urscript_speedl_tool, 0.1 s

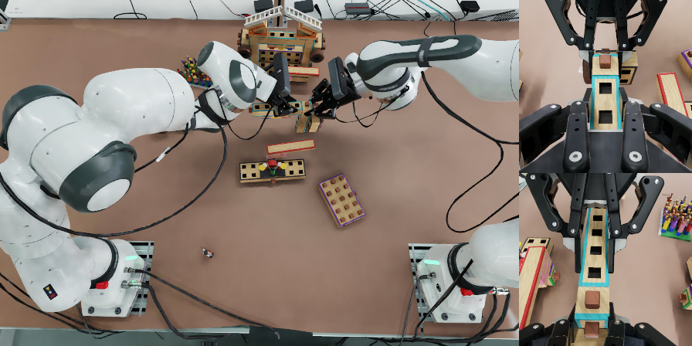R 152 897 530, -74 67 -4, -7 -1 100, 32. L 101 870 527, 68 74 4, 7 -1 -100, 32. Camera 1044, -1 95 33, 100 1 0

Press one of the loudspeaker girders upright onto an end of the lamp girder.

speedl(in_tool([0.000, 0.000, 0.000, 0.00, 0.00, 0.00]), a=5) # right
rq_move(254) # right
speedl(in_tool([0.013, 0.005, -0.006, 0.13, -0.30, -0.10]), a=5) # left
rq_move(254) # left
